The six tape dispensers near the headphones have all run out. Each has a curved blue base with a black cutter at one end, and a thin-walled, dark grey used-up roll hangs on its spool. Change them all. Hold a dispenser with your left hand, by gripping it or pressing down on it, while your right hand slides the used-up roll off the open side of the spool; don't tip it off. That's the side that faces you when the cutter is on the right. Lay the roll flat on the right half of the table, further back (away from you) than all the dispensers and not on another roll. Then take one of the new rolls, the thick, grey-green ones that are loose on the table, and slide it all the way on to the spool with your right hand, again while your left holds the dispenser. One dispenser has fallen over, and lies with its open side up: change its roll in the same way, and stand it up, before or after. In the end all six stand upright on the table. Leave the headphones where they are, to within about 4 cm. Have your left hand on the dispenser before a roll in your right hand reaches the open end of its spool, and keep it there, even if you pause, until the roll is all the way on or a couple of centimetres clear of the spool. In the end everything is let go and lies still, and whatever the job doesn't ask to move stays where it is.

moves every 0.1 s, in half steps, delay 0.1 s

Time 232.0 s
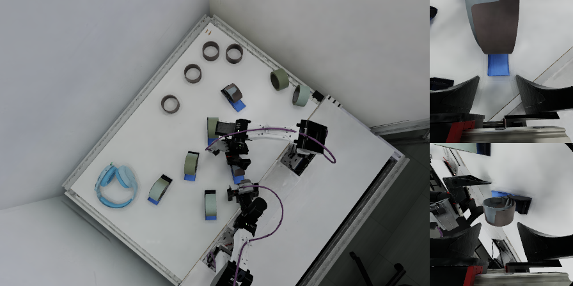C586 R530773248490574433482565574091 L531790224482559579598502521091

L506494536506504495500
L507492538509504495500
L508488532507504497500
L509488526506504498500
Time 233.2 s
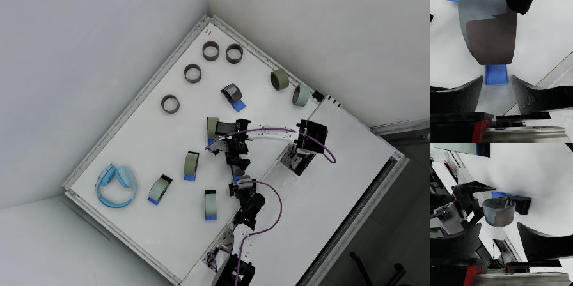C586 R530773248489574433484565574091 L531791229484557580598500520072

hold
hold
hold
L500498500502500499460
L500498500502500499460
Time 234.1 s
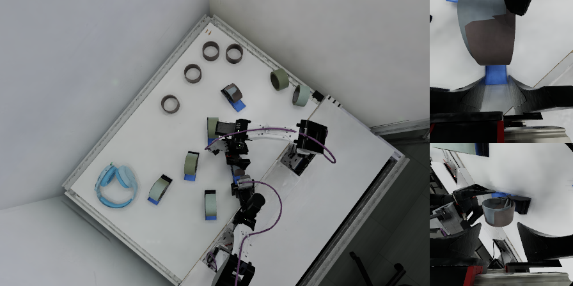C586 R530773249489574434484565575091 L532791229484557580598499519054

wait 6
R498510491
R498520481
R497530474
R492534471
R486534473
R481534474500506503500
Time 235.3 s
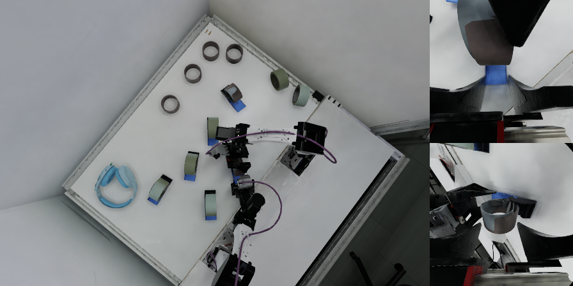C586 R531777244491574433483565574091 L532790229484557581598499520054

R483522483500506503500
R485512491500506503500
R484504500500506503500
R488502502
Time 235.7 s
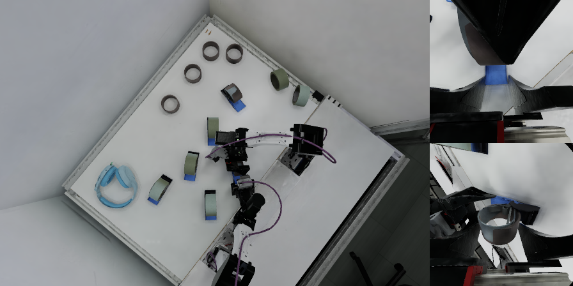C586 R531781242491574433483565574091 L532790229484557581598499520054

R491500502
R494500502
R496500501500502500487
R496500501500502500487
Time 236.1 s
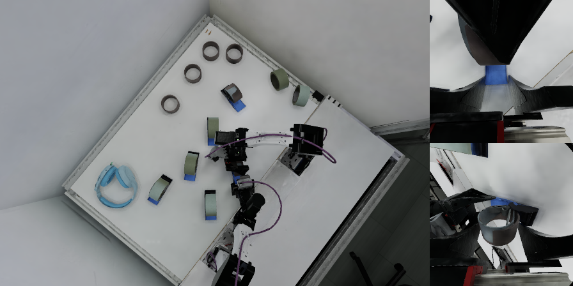C586 R530781242489574433484565574090 L532791229484557581598499520054

R497500500500500500490
R498500501500500500495
hold
hold
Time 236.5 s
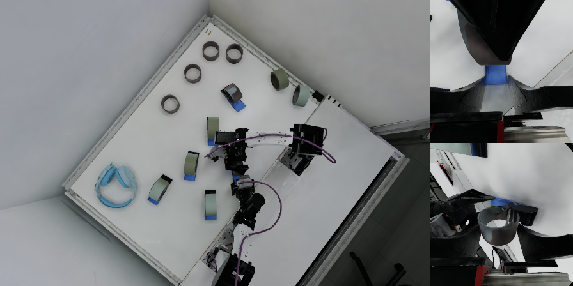C586 R530781242489574433484565574082 L531791229484557581598499520054

R500500500500500500506
hold
R521494504500500503500
R542488507
R564488512
R579490515
R579486518501498504500
R578482517
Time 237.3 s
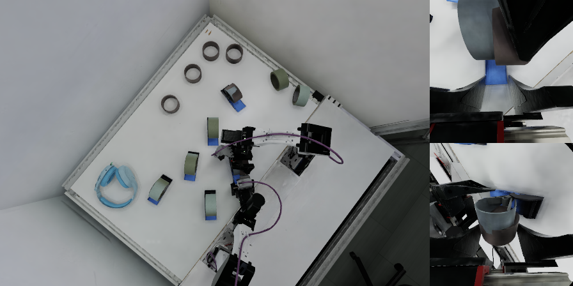C586 R537781243488574433484565574082 L531791229484557581598499520054

R570444526509500514500
R562408535516504520500
R541390560525514524500
R527392581529524523500
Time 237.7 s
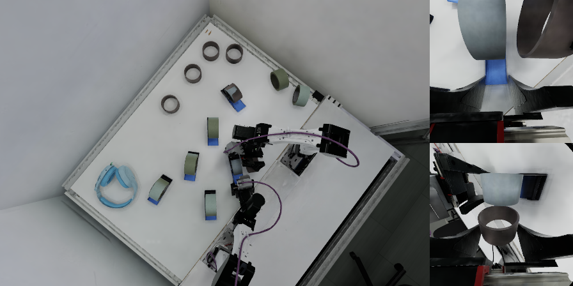C586 R546773247481575437481560578082 L531790229484557581598499520054

R503422590529528513500
R486450591526526507500
R479468579523522502500
R466472576522520505500
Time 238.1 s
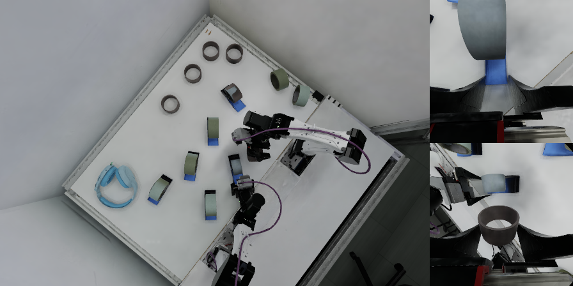C586 R545761260465580451489548587082 L531790229484557581598499520054

R456470576520520509500
R448466576520520512500
R460472558516514510500
R450470556517514515500
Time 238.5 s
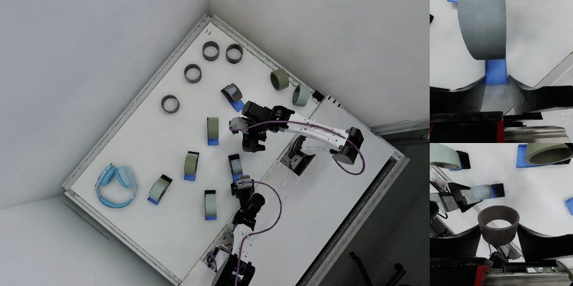C586 R539757270459583462497541591082 L531790229484557581598499520054

R443466559517516517500
R429460571518520522500
R438464560516516520500
R434466558515516521500
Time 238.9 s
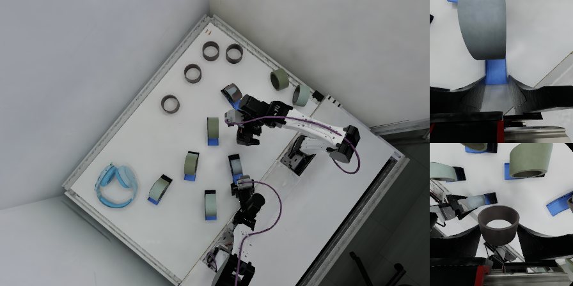C586 R532754278453583470501535594082 L531790229484557581598499520054

R430468559516518523500
R417464570519520526500
R431466561516518523500
R426468565517518525500
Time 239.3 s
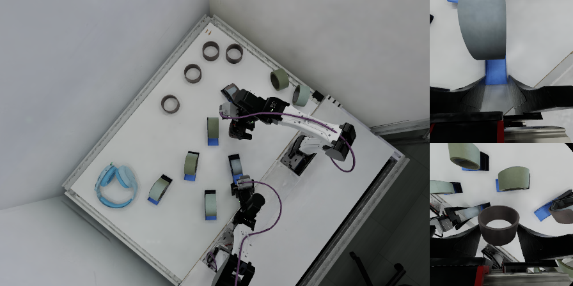C586 R524753285446581477505530595082 L531790229484557581598499520054

R423472567517520527500
R411474577520522530500
R426474565517518527500
R423476567520518530500
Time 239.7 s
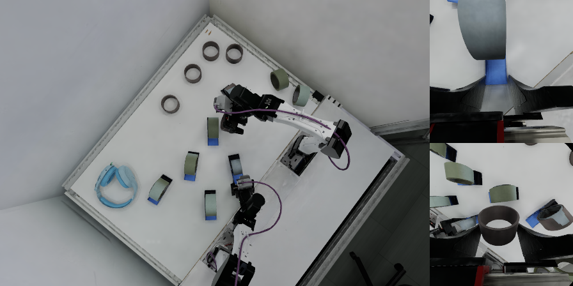C586 R516753292439578485510526596082 L531790229484557581598499520054

R419480571521518532500
R411486580523520535500
R429490568520518528500
R432496568520518528500
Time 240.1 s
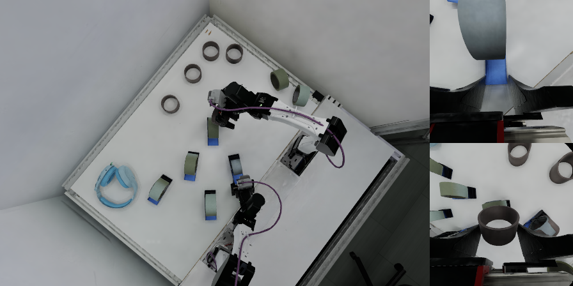C586 R506754299432573494514521597082 L531790229484557581598499520054

R432502568520520528500
R422512576522520531500
R439508565517518525500
R438508566519518526500
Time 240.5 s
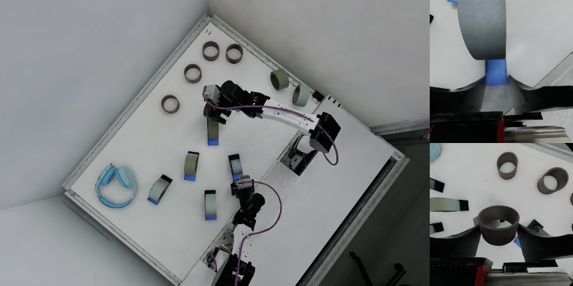C586 R498759306426568503519516597082 L531790229484557581598499520054

R433500570521518529500
R424506577524520532500
R441502563520518528500
R441504563520518528500
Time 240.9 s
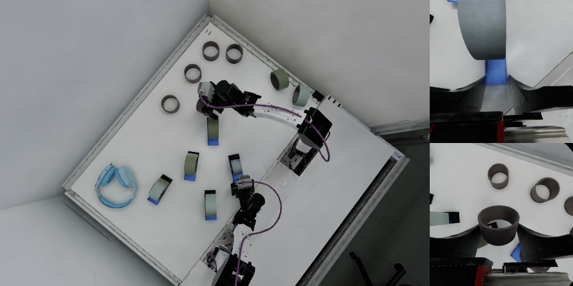C586 R490765313422562512524511597082 L531790229484557581598499520054

R435498566522518531500
R423500573525520534500
R438494560520518528500
R437492559522518531500
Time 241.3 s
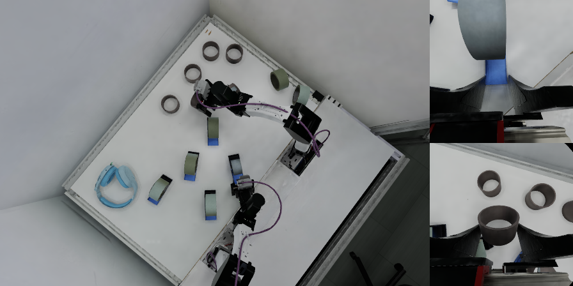C586 R483773320420557520529507595082 L531790229484557581598499520054

R434478556523518535500
R429476558525518537500
R435482553522518534500
R444466543520514530500
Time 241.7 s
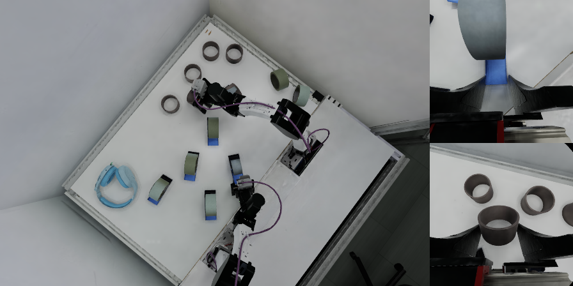C586 R478780326419551528535504594082 L531790229484557581598499520054

R451452535519512533500
R456446531519512533500
R459452528518512532500
R465464523516510526500
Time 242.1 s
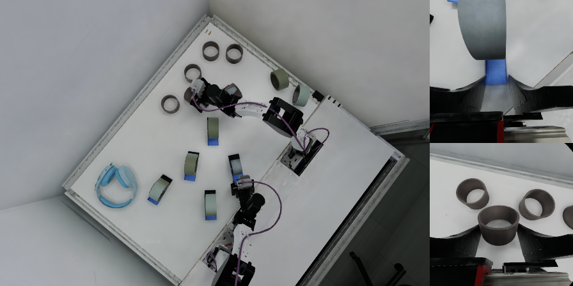C586 R474783329417544534539501592082 L531790229484557581598499520054

R471470518513510523500
R474470519513510523500
R474468519513510523500
R477470516512508521500
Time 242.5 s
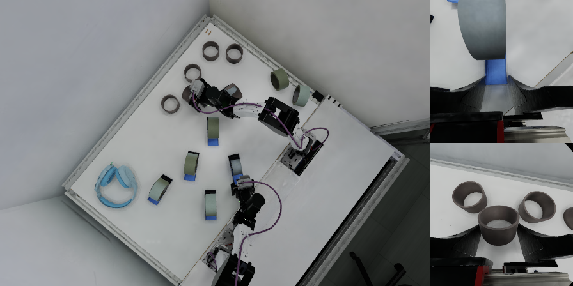C586 R472785330417540538541500591082 L531790229484557581598499520054

R481468515511508520500
R483462514509506518500
R486460511508506517500
R486462509507504515500
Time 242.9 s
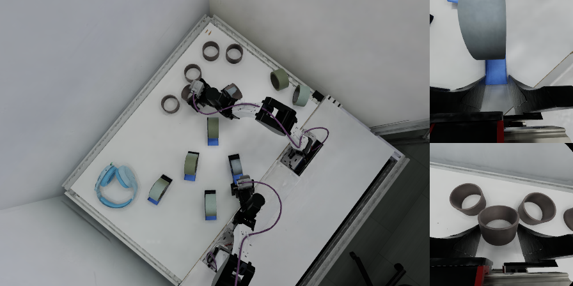C586 R471786331416537540543499590082 L531790229484557581598499520054

R488464507506504513500
R488466507506504513500
R489468506504504512500
R491474505505502509500
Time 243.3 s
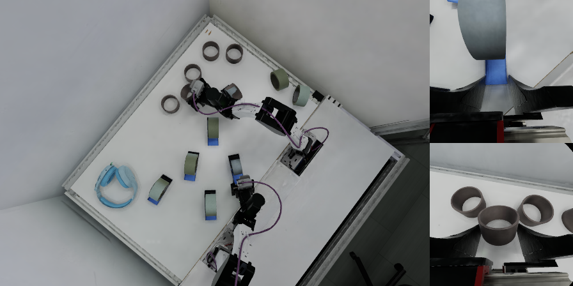C586 R471784332416534541544499590082 L531790229484557581598499520054

R495480504502502506500
R497486503
R498492501
R500494500
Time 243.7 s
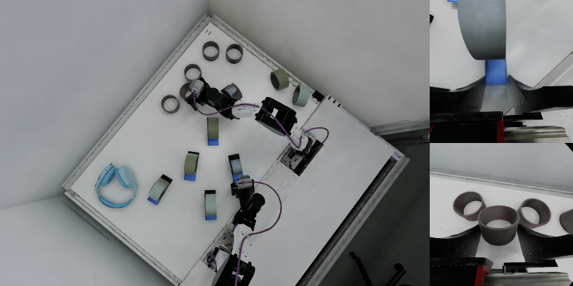C586 R470782332415531543545500589082 L531790229484557581598499520054

R500494500
R500494500
R500494500
R500494500
R500494500
R500494500
R500494500
R500494500
R500494500
R500494500
R500496500
R500496500
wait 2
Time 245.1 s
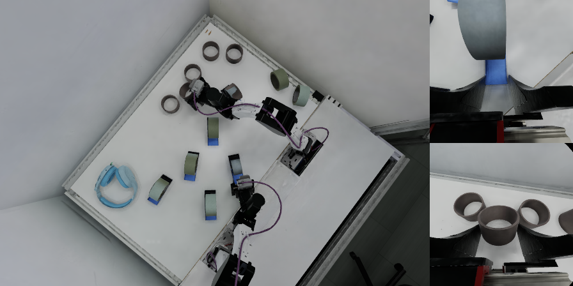C586 R470781332415531543545500589082 L531790229484557581598499520054

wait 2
R499516498
R499528498
R499530498
R502538496
R505544496
R506550495
R508556494
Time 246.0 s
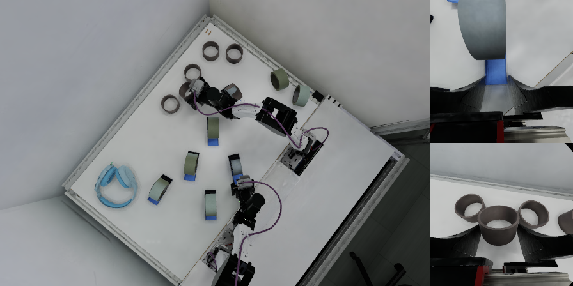C586 R469780333414529543545500589082 L531790229484557581598499520054

R511562491
R514564491
R515564490
R515562490
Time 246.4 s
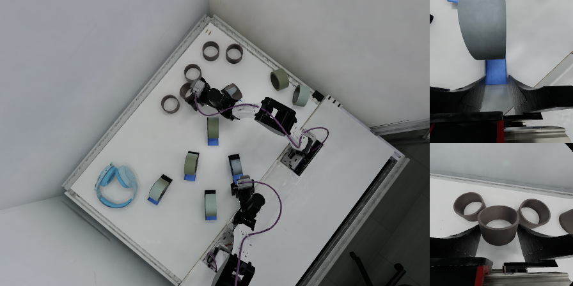C586 R470782332414529543545500589082 L531790229484557581598499520054

R512558493
R509552492
R508546494
R508546494
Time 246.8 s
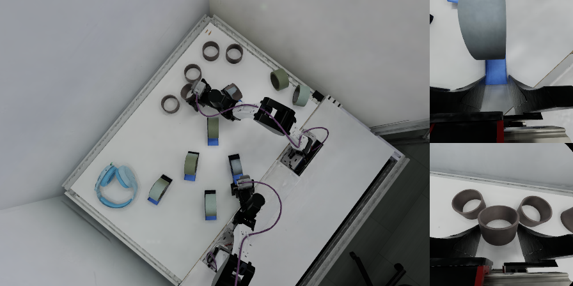C586 R471784332414529543545500589082 L531790229484557581598499520054

R508548494
R508548494
R508544494
R506530495
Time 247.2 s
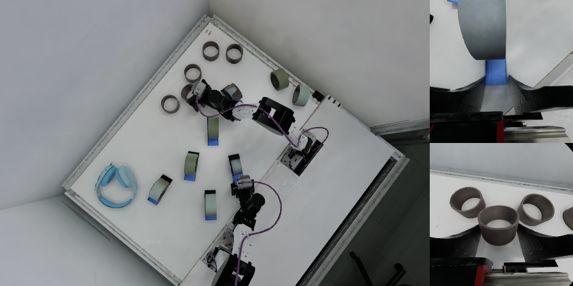C586 R471786332414529543545500589082 L531790229484557581598499520054

R506522495
R506522495
R506520495
R506520495498500494500
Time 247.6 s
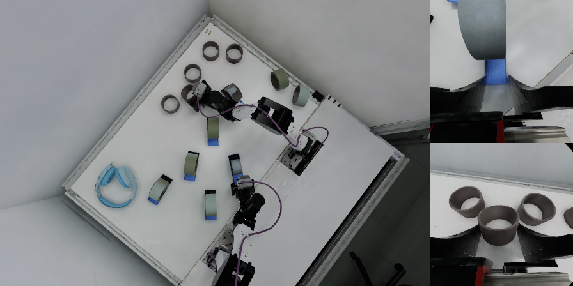C586 R471787332414527543545500589082 L531790229484557581598499520054

R506520495498500494500
R506520495498500494500
R506518495498500494500
R506520495498500494500
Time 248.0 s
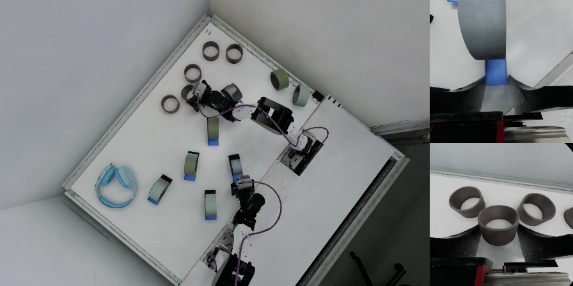C586 R471787332414527543545500589082 L531790229484557581598499520054

R505518496498500494500
R505518496498498494500
R505518496498498494500
R505516496
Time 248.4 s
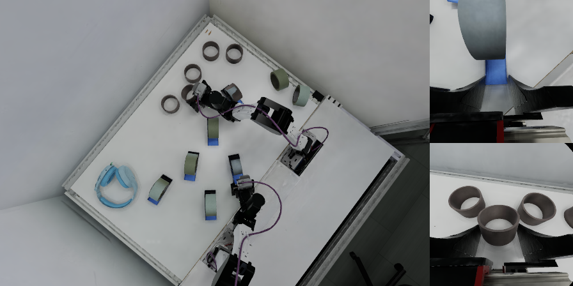C586 R471787332414527544545500589082 L531790229484557581598499520054

R506514498
R506514498
R507482497499500498514
R510450497500500500510
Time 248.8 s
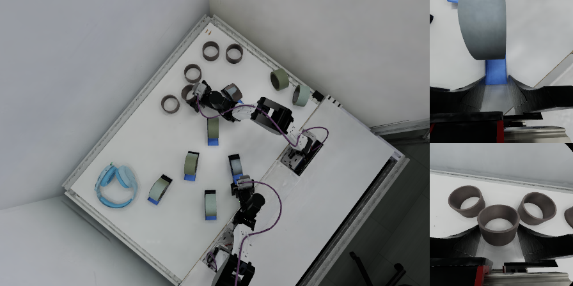C586 R471788331414528543545500589083 L531790229484557581598499520054

R507412497502500506508
R497358503508500517500
R504324505508500517500
R493326511510500522500
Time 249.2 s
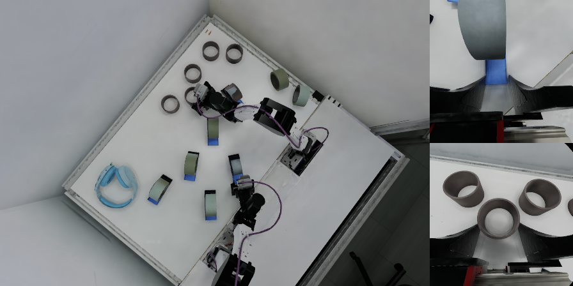C586 R476790329418539542545499589091 L531790229484557581598499520054

R486340514513500526500
R493338513512502521500
R530346522506508511500
R526348525509508514500
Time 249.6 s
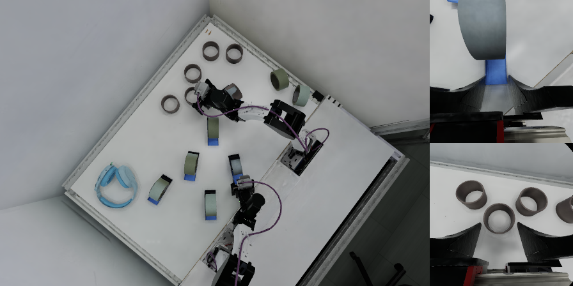C586 R479782328419542541545499589091 L531790229484557581598499520054

R510346528512506524500
R530352537511510520500
R555378543506514513500
R576376549504518512500
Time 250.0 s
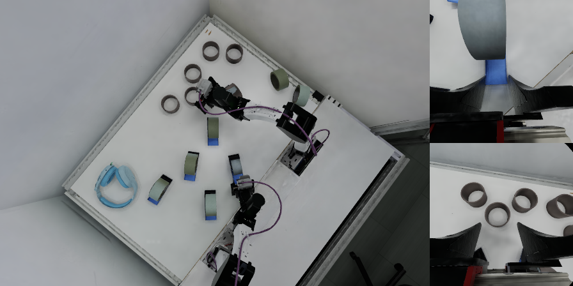C586 R484773327421546541546499589091 L531790229484557581598499520054

R549372545509514521500
R545376543510514522500
R550392537509514521500
R570400539507518518500
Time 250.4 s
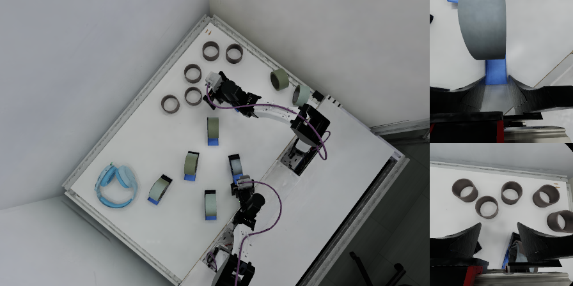C586 R495768331427550545552499585091 L531790229484557581598499520054

R578388545509520521500
R576382546509520524495
R574388543510520522495
R576398539509520521500
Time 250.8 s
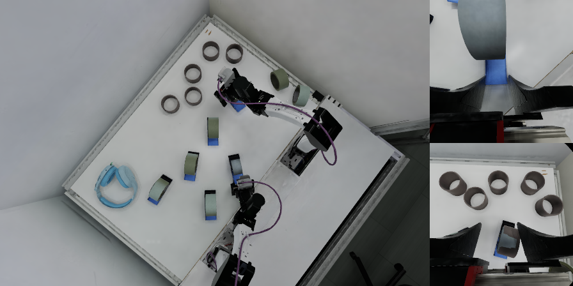C586 R510765335433555550560500580089 L531790229484557581598499520054

R577406538509520518500
R579410537509520518500
R579410537512520518500
R579414537512520518500
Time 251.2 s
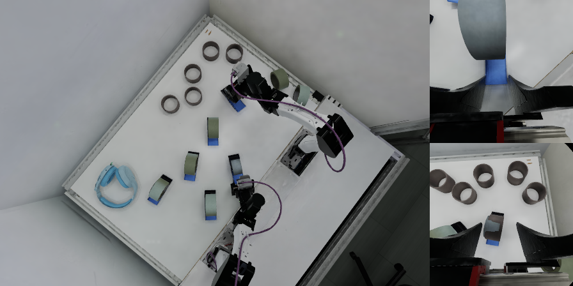C586 R524762338439558555568501574087 L531790229484557581598499520054

R579420537513520516500
R580422538514520514500
R581426537516520513500
R583430536516518513500
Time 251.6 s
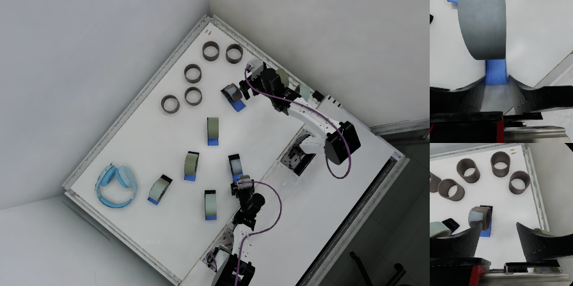C586 R539761340447561559575503566087 L531790229484557581598499520054

R581430537517518512500
R581430537519518511500
R581432537519518508500
R583434536521516506500
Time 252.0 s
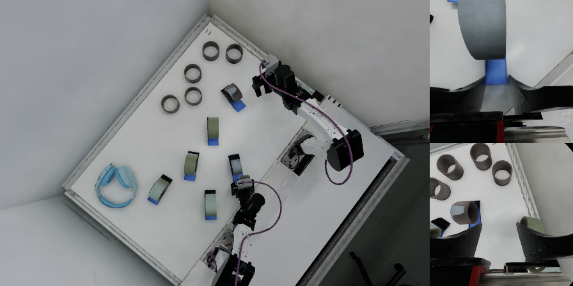C586 R554761343455564562583504556087 L531790229484557581598499520054

R584434537522518505500
R580438535522516505500
R572438535524516504500
R555438533524512504500
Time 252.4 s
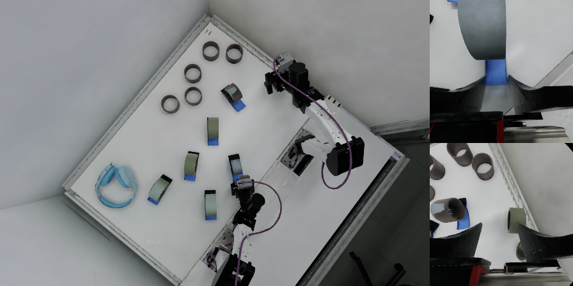C586 R568761345464566565589503546087 L531790229484557581598499520054

R541446534521508504500
R529452536521504504500
R523456538521504504500
R517458540521504504500
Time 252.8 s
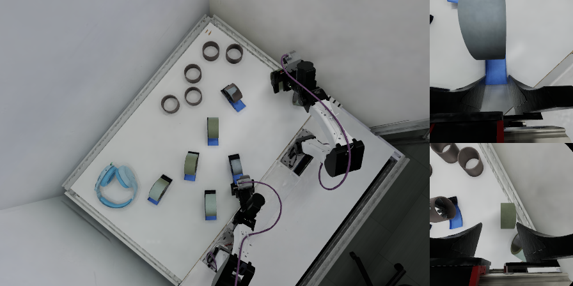C586 R576762345469569566591502541087 L531790229484557581598499520054

R513458538521502504500
R513456538521502504500
R511454540521502504500
R513454541521502504500
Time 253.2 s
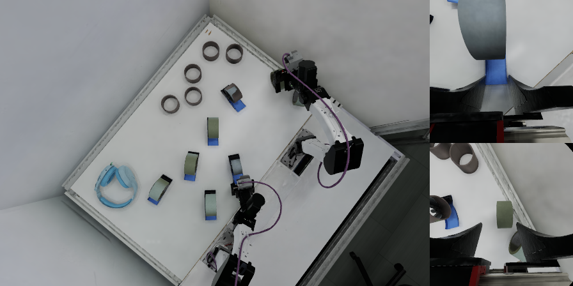C586 R578765345471571564592502540087 L531790229484557581598499520054

R511454542524502504500
R507446543527502504500
R501440543528502506500
R500440541528500506500
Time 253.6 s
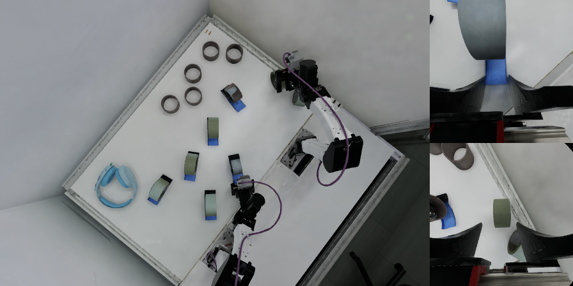C586 R580767346472573562592502538087 L531790229484557581598499520054

R498438542528500506500
R498438542528500506500
R498438542528500506500
R497440541528500506500
R496440539528500506500
R494446533525500505500
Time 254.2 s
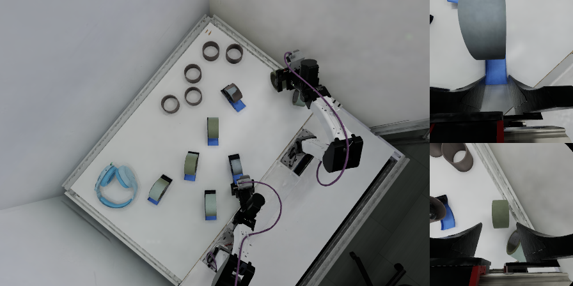C586 R581765347472571564592502538087 L531790229484557581598499520054

R495462525518500503500
R497482513508500501500
hold
R500506497
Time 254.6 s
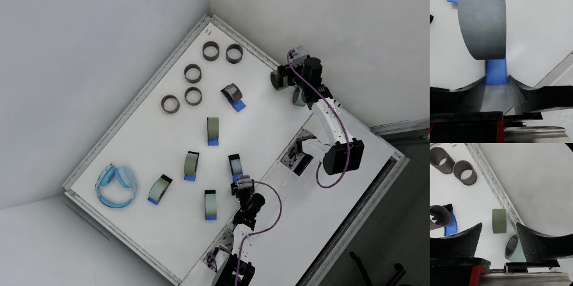C586 R580758351471563571592500538087 L531790229484557581598499520054

R500508497
R500508497
R500508497
R500508497
R500508497
R500508497
R500506497
R500504497
R500502497
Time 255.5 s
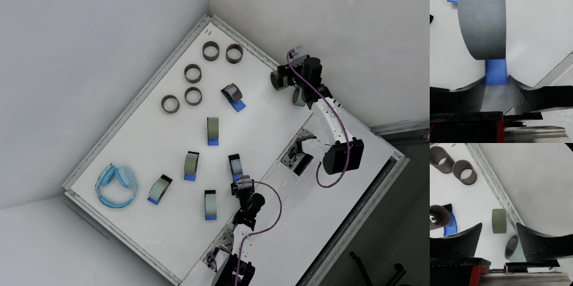C586 R580759351471564571592500538087 L531790229484557581598499520054

hold
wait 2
R498518507
R494534518
R490548526501498502500
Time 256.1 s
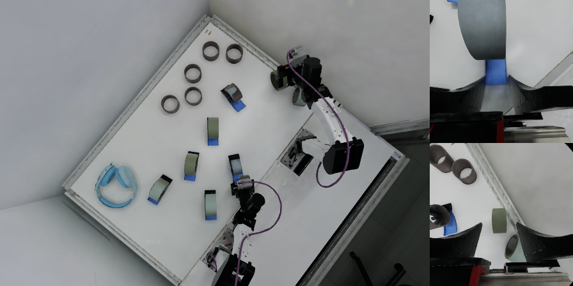C586 R580760351471565570592500538087 L531790229484557581598499520054

R487554531
R485554533507498502500
R484554531507498502500
R482550532507496502500
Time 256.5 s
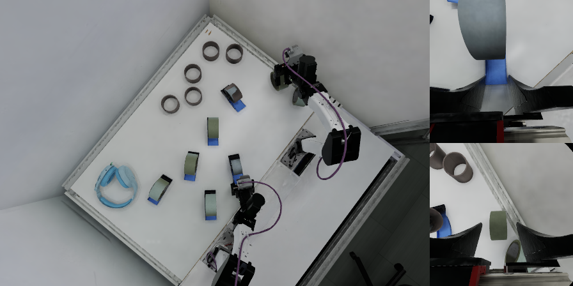C586 R579768355471567569592500539087 L531790229484557581598499520054

R482548532508496504500
R486532524510498502500
R490518513510498502500
R493504503508498501500
